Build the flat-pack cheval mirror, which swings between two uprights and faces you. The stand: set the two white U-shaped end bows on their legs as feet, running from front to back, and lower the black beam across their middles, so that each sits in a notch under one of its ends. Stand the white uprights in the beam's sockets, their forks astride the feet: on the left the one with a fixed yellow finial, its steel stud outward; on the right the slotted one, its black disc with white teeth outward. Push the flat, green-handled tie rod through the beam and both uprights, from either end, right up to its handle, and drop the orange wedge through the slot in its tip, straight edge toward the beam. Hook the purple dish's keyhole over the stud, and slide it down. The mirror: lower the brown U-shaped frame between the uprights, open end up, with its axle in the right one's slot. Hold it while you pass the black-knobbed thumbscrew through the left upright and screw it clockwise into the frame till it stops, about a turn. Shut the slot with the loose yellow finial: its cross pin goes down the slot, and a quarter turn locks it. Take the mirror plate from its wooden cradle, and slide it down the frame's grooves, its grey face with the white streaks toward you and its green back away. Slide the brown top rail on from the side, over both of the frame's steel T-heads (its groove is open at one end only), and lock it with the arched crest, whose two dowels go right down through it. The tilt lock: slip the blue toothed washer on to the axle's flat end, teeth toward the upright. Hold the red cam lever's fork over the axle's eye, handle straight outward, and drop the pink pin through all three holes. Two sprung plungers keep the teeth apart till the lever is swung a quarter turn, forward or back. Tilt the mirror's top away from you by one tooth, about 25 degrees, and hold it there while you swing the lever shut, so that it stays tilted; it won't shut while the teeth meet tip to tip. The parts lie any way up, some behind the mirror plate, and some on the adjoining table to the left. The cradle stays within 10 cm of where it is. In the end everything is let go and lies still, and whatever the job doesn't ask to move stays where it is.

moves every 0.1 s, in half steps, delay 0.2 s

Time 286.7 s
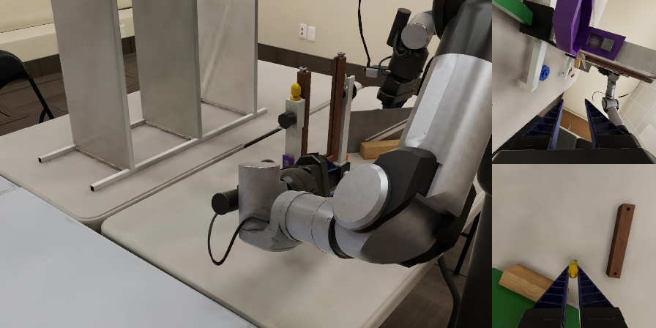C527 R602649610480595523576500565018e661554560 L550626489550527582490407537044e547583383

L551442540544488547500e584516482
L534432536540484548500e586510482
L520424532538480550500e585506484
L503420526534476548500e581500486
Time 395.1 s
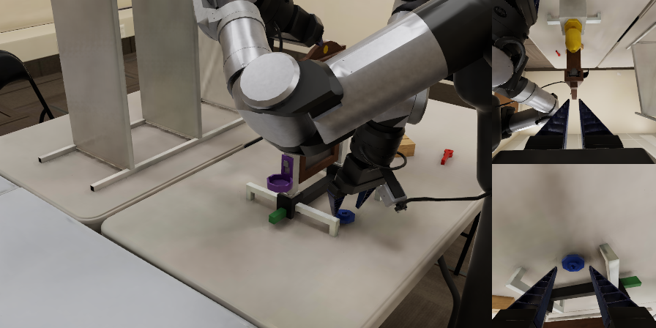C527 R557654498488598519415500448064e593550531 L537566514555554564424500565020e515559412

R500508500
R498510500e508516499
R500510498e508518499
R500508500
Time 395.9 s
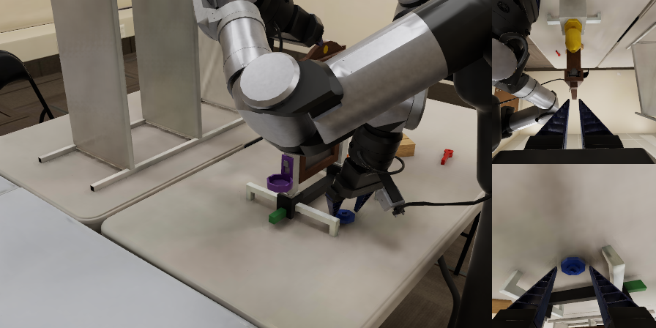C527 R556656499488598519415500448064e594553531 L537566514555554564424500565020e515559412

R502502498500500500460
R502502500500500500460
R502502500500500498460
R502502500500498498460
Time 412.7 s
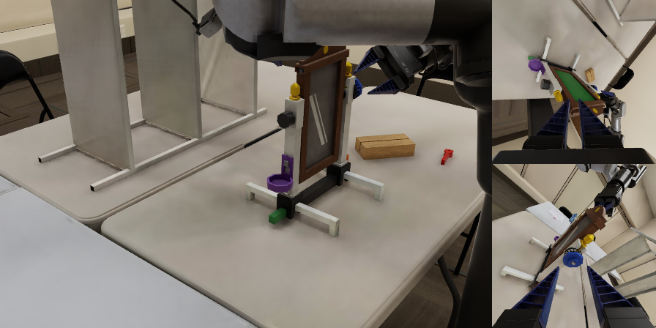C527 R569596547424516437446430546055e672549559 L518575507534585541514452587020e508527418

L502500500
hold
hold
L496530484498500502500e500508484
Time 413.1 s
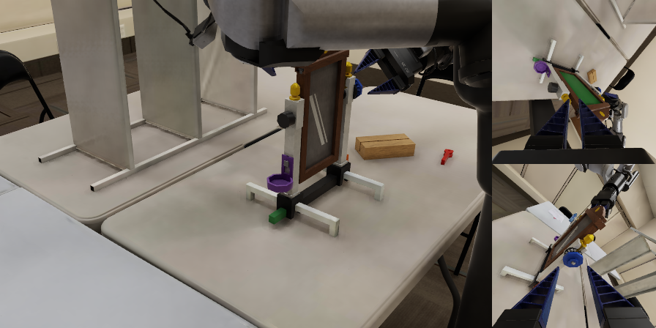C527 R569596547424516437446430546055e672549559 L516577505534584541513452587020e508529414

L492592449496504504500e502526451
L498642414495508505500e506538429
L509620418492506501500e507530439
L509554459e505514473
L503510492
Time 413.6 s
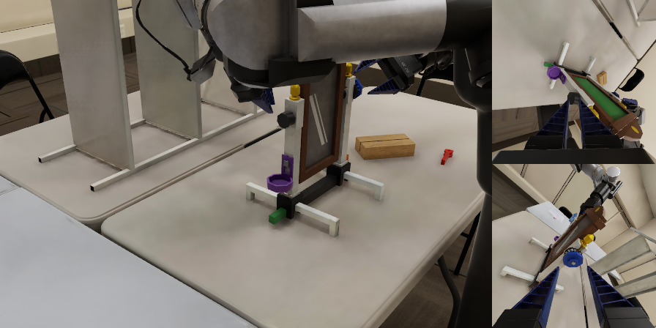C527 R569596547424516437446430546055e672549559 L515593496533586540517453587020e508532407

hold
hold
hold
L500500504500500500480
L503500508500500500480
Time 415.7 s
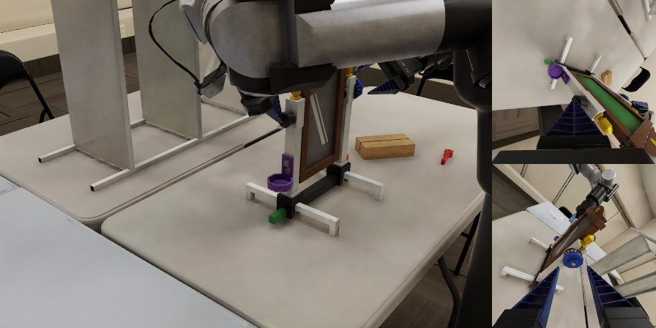C527 R569596547424516437446430546055e672549559 L519600496534587537518455588000e508535408

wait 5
L502498504
L507498505
L504500504
L504500502
hold
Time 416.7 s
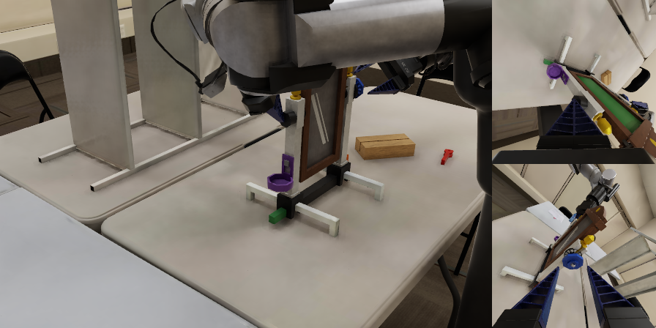C527 R569596547424516437446430546055e672549559 L520600496533587537518455588000e508535408

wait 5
L493498493
L486496486
L486496486
L484500484500498500532
L484500484500498500532
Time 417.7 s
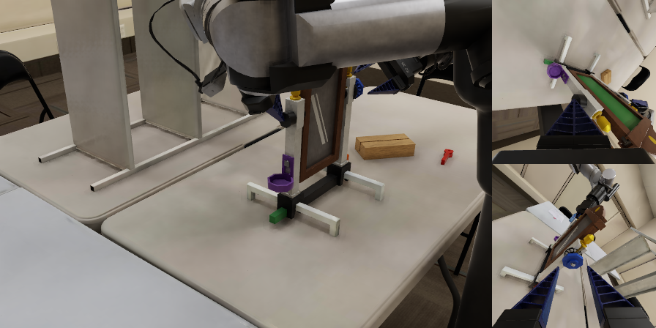C527 R569596547424516437446430546055e672549559 L520599496534586537519455587000e508535407

L484500486498498500522
L486498487
L486498487
L486498487
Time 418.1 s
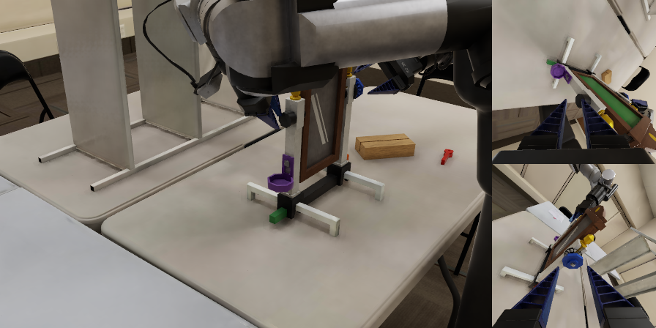C527 R569596547424516437446430546055e672549559 L518599493534586537519455587031e508534406

L488500487
L489500489
L491500491
L493500495
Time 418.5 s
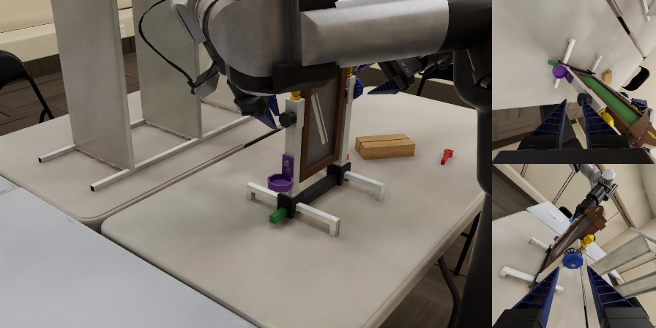C527 R569596547424516437446430546055e672549559 L517598492534586538519455587032e508534405

L493502495
L493502495
L493502495
L495502495
L495502495
L496500496
L496500496
L496500496
L496500496
L496500496
hold
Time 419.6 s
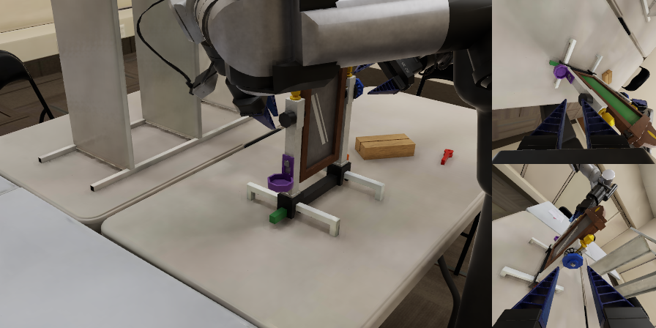C527 R569596547424516437446430546055e672549559 L516598492534586537518455587032e508534404

hold
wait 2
R500476500
R500450500
R498438500
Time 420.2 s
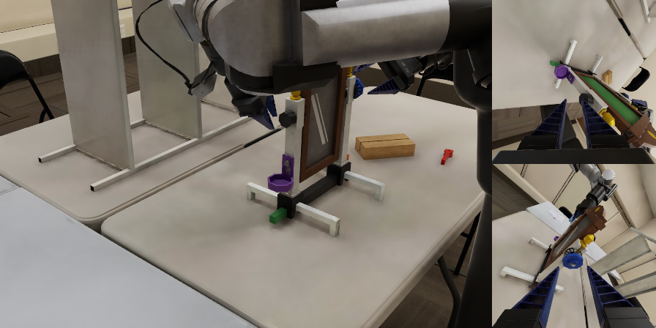C527 R569596547424516437446430546055e672549559 L515598491534586537518455587032e508534404

R500440498
R500464498
R498490498
hold
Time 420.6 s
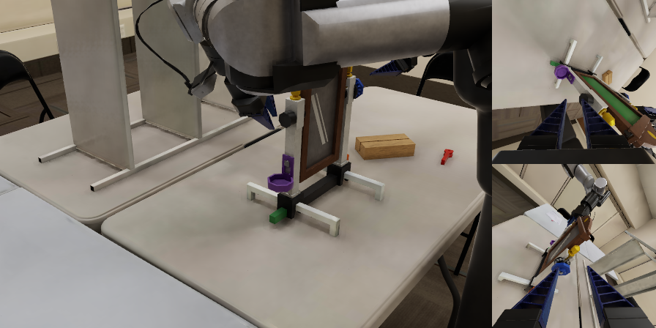C527 R569585548424517437446430546055e675541560 L515598491534586537518455587032e508534404

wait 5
R502502498e500502500
R507510491500496496500e500502500
R514520478499492490500e498500500
R519530470498490484500e498500500
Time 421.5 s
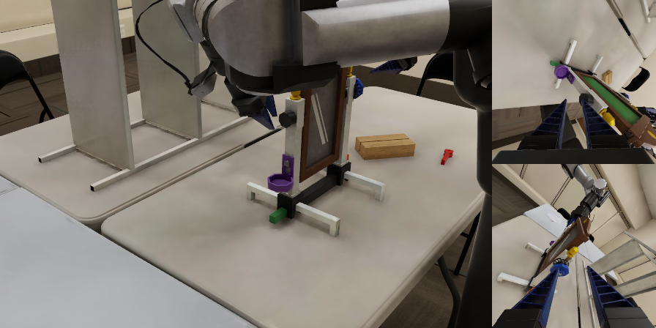C527 R569585547425517437445430546055e676541560 L515598491534586537518455587032e508534404

R525540459498488480500e498500500
R535546454497484476500e498498500
R544554448498482470500e498498502
R550560448500484466500e498498500
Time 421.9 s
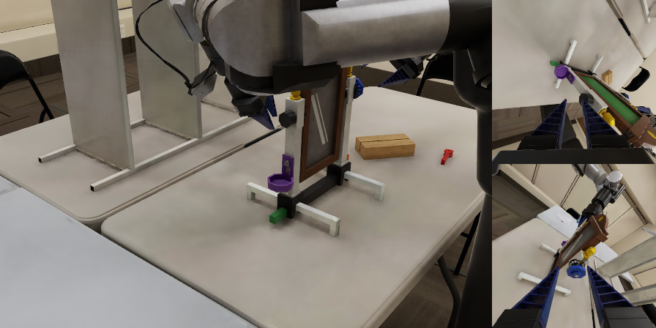C527 R573593541432526431433439542055e675541560 L515598491534586537518455587032e508534404

R558564449502484464500e498498500
R567568454504484461500e498500500
R573570457505484457500e496500502
R580572464509484455500e494500503
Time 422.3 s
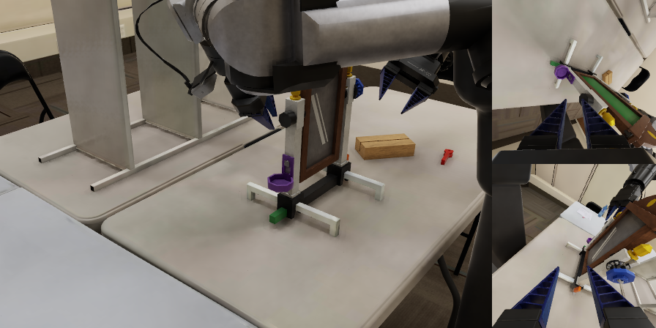C527 R585607531450543425415459534055e675541560 L515598491534586537518455587032e508534404

R584572474513486456500e496498502
R586570482517488456500e496500502
R588568494521490455500e496500502
R585562506523494457500e496498502
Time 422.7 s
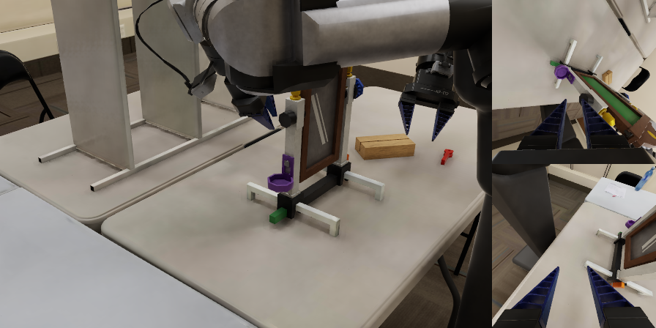C527 R602623525475562426403488523055e674540561 L515598491534586537518455587032e508534404

R582558516528496461500e496498502
R577552525530496464500e498498500
R568544534532498468500e496498502
R559540543535502472500e496498502
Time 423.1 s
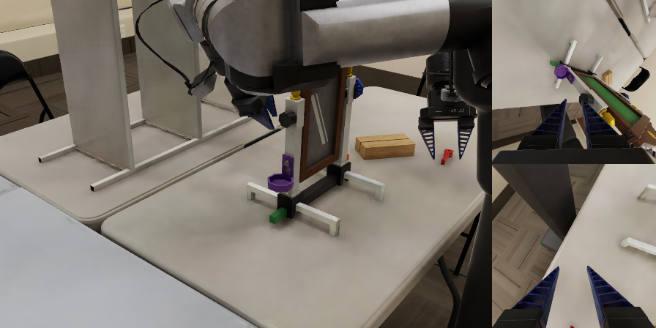C527 R620637529500580440403515521055e673540561 L515598491534586537518455587032e508534404

R550532548538502477500e498498500
R540526552538504481500e498498500
R530520553537504488500e498498500
R520514554537504492500e498498500
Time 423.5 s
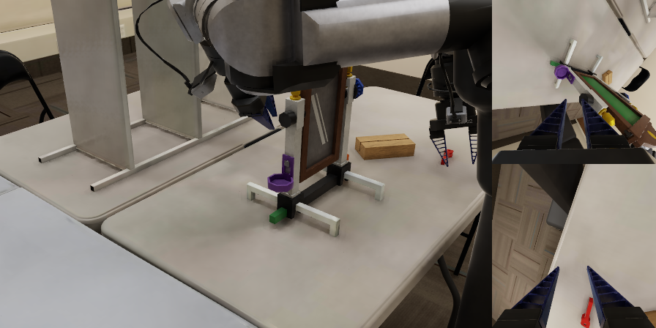C527 R631646540516592465408527530055e672540561 L515598491534586537518455587032e508534404

R512508553536506496500e498498500
R504504550532506500500e498498500
R499500544530506502500e498498500
R493496541529506505500e498498502
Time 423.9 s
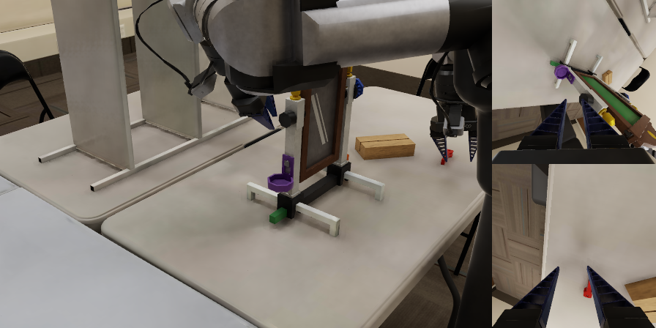C527 R634649552519598491412521542055e672540561 L515598491534586537518455587032e508534404

R490494535523506505500e498498500
R489492529519504506500e498498500
R489492525517504506500e498498500
R492494517515504506500e500498500
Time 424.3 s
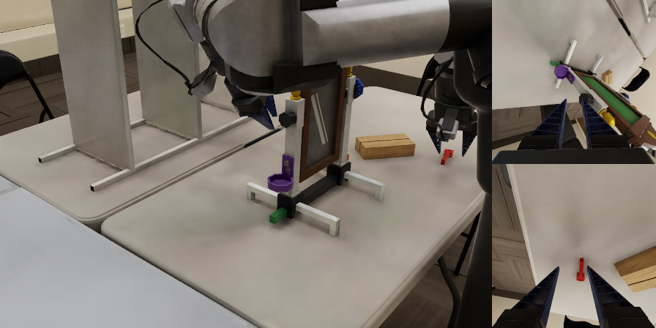C527 R632648561515598509413508549055e672540562 L515598491534586537518455587032e508534404

R493494513511502505500e500498500
R498496504e500498500
R500498504e500500500
hold
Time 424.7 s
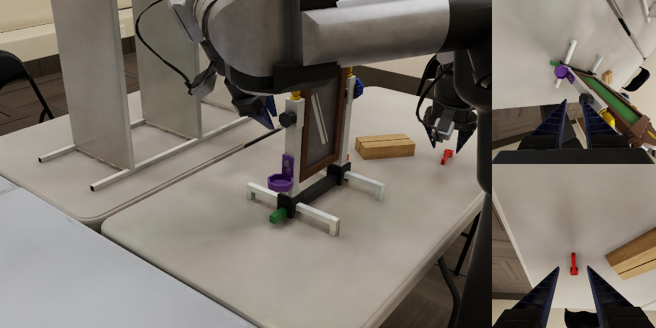C527 R630648565511598518414500552055e671540562 L515598491534586537518455587032e508534404

hold
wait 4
R502506502500500500470
R502514504500500500470
R502518504500500500483
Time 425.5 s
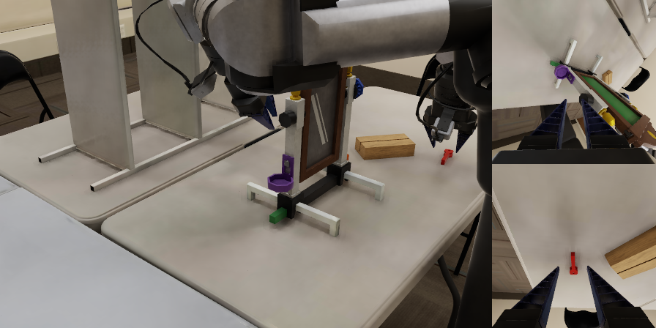C527 R630647565511598519414500552049e671540562 L515598491534586537518455587032e508534404

R502516502
R502514500
R502512500498498502500
R502512500
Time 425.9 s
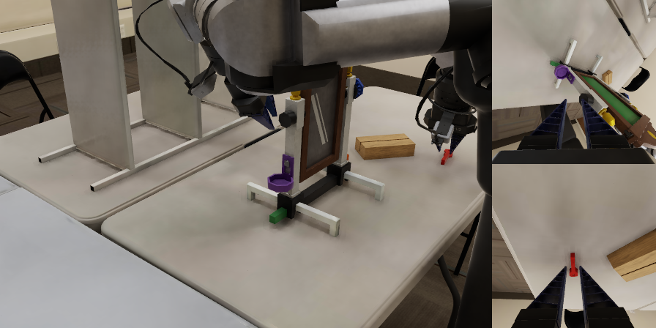C527 R631650566511598519414500552026e671541561 L515598491534586537518455587032e508534404

R502512502
R500510500
R500510498
R500510500
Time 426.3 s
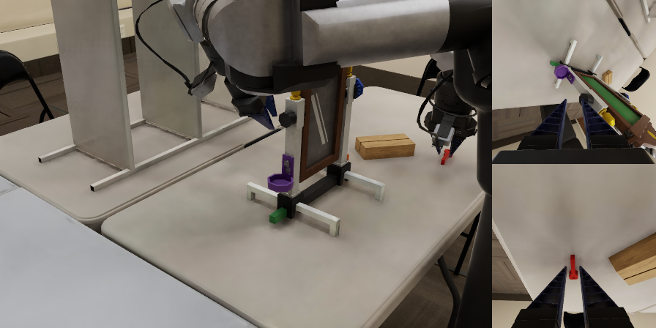C527 R631652567510598519414499551026e671542561 L515598491534586537518455587032e508534404

R500510498
R500508498
R500508498
R500508498
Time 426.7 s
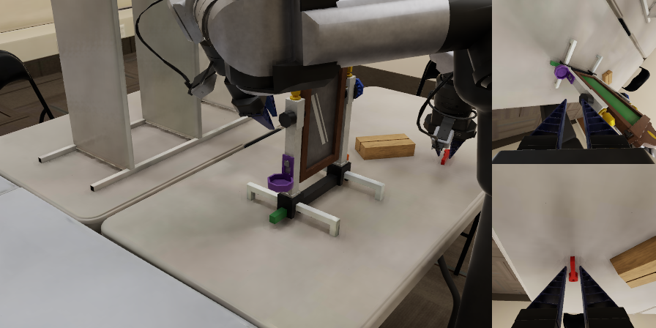C527 R632654567510598519414499551026e671543561 L515598491534586537518455587032e508534404

R500510498
R500510498
R500508500
R500508500
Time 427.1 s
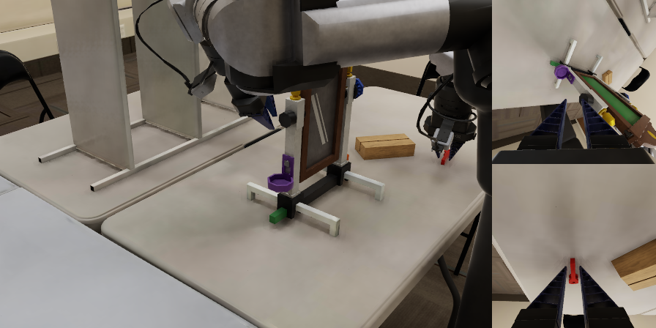C527 R632655567510598519414499551026e671544561 L515598491534586537518455587032e508534404

R500510498
R500508496500500500474
R500504496498500500474
R500502498498500500488
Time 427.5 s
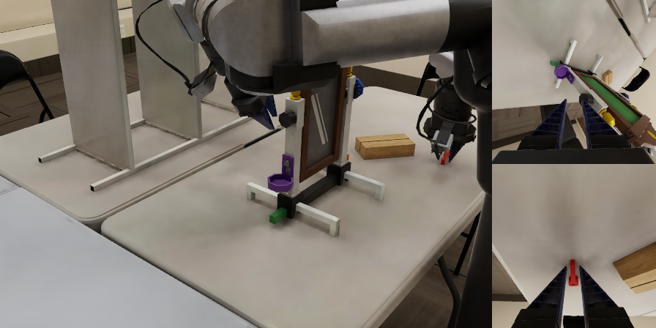C527 R632657568510598519414499551026e671544561 L515598491534586537518455587032e508534404

R500500498500502500492
R500500498500502500492
R500502498500500500492
hold
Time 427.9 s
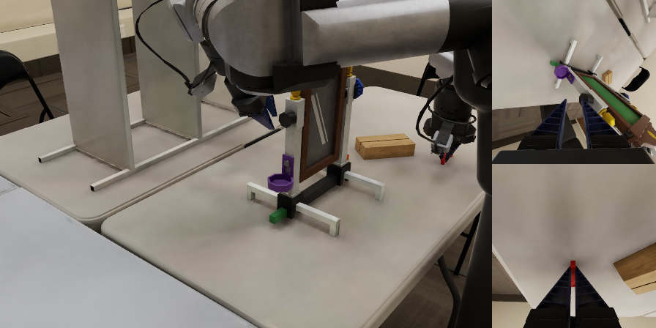C527 R632657567511598519414499551009e671545561 L515598491534586537518455587032e508534404

hold
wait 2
R500476498
R500450498
R494438503
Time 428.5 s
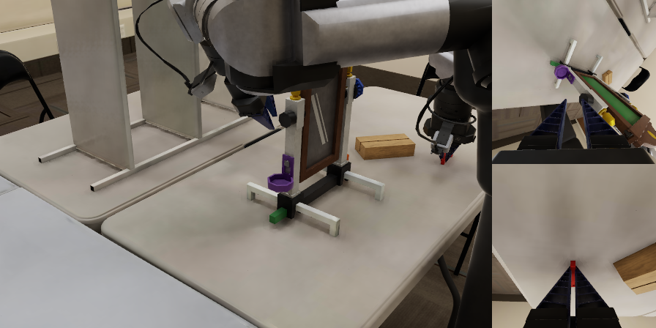C527 R632656567511598518414500551009e671544561 L515598491534586537518455587032e508534404

R494438501
R496462500
R496488500
hold
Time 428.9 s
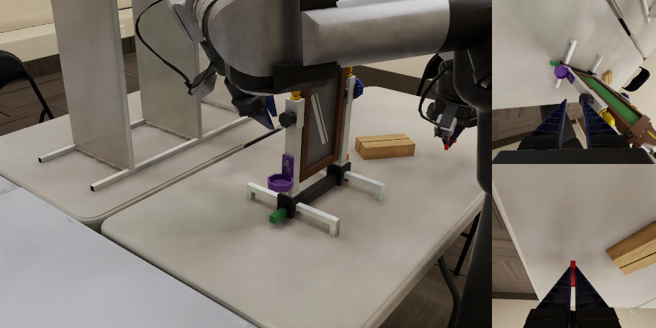C527 R632646567511598518414500552009e673537561 L515598491534586537518455587032e508534404

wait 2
R498498496e500498500
R497500488494502501492e500498500
R497504476488504503492e502496500
R492506469486508504492e500496500
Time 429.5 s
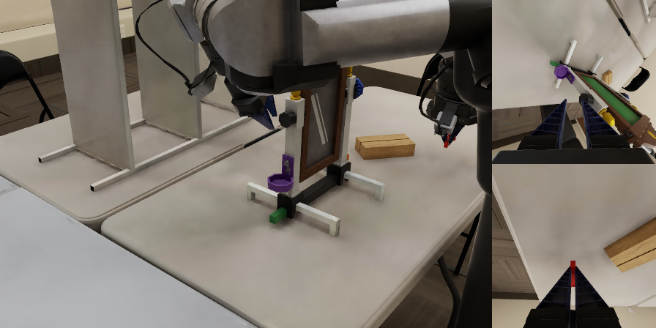C527 R632645566511598518414500552009e673536562 L515598491534586537518455587032e508534404

R495508458482510504492e500496500
R486506449479512507492e500494500
R485502443475516507492e500494500
R477498438473518509492e500492500
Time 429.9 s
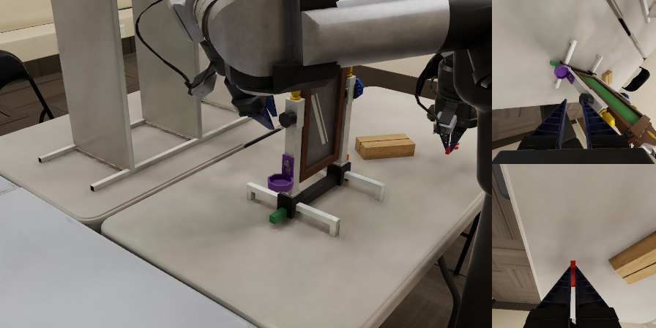C527 R630646559509599507417503555009e673535562 L515598491534586537518455587032e508534404

R468494437471522511492e500492500
R460488432469526512492e500492500
R452480435467528514492e500492500
R442474438468530516492e500490500
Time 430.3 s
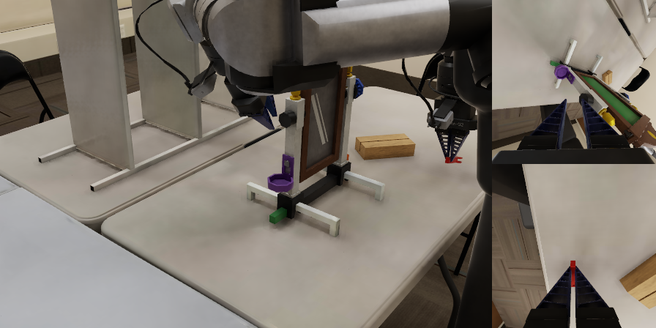C527 R625645543500598482426513566009e673534562 L515598491534586537518455587032e508534404

R433468447470534516492e500490500
R426460454470536516492e500492500
R420454467470540518492e500490500
R413450480472542519492e502488500
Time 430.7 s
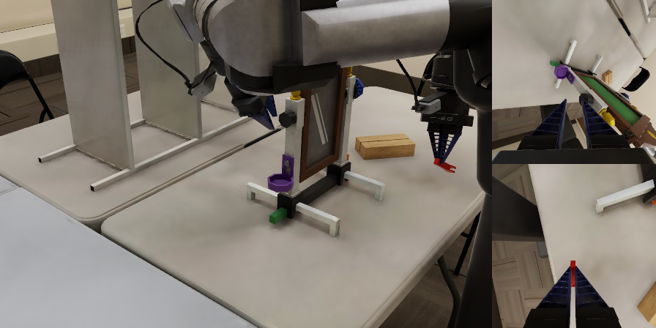C527 R612639529483590459442524578009e673532562 L515598491534586537518455587032e508534404

R413448494474544517492e500490500
R410446509476546515492e500490500
R410448525478548515492e500490500
R414448538480548514492e500490500
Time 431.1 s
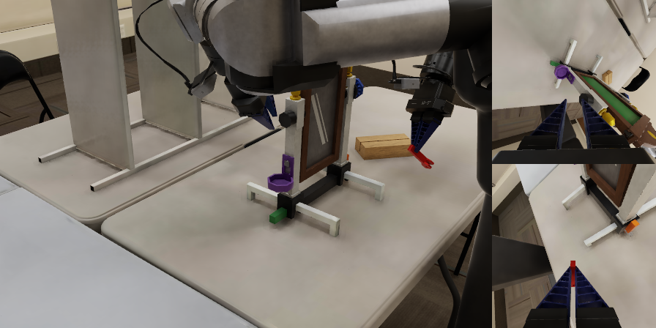C527 R594628524457576450465536586009e673531562 L515598491534586537518455587032e508534404

R423452551481548512492e502490500
R431456563483548510492e502490500
R438462570485548510492e502490500
R446466575487546508492e502492500
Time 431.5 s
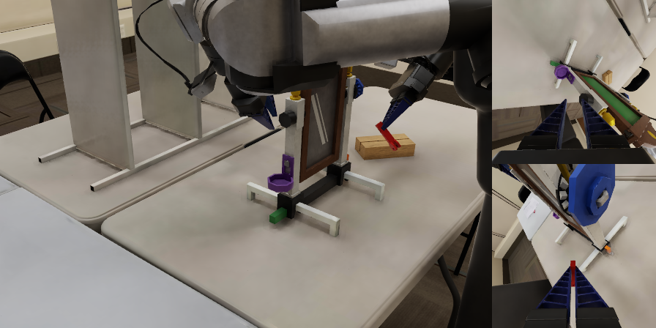C527 R576617531434563459492549587009e673529562 L515598491534586537518455587032e508534404

R459472575488544503492e502492500
R467474576490542503492e502492500
R474480572490538503492e500492500
R482486567490534503492e500494500
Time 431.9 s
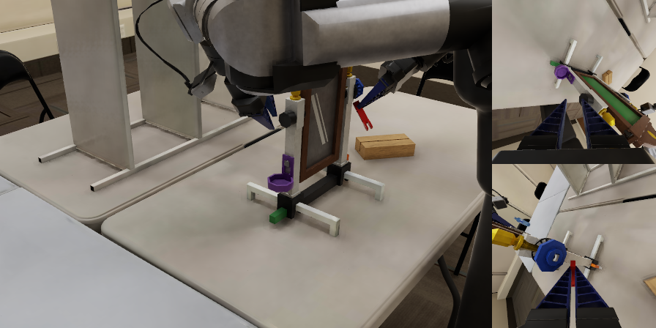C527 R567611544421556475516557581009e673528562 L515598491534586537518455587032e508534404

R489490562494528501492e500494500
R494494553496524498492e500494500
R497494543496520500492e500496500
R500498530496514500492e502498500
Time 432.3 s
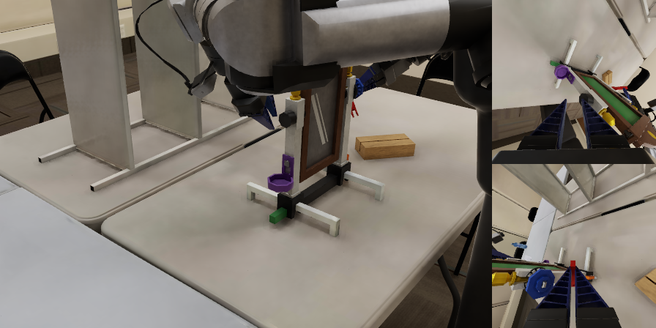C527 R562608558416554493535563569009e673526562 L515598491534586537518455587032e508534404

R501500522498510500492e500498500
R499498512e498496500
R501498506
hold
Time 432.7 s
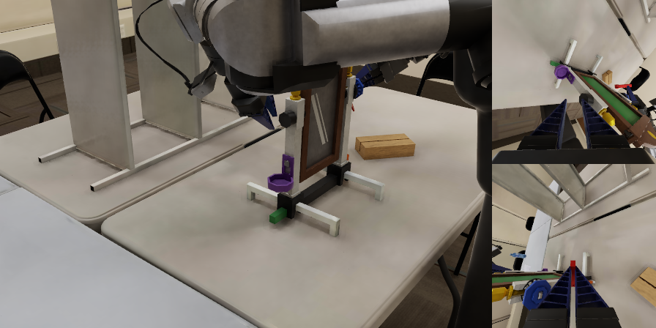C527 R562607563416554499540565564009e673526562 L515598491534586537518455587032e508534404

hold
hold
R498498504e498496500
R495496513500506500492e496496502
R491492525498512500492e494498503
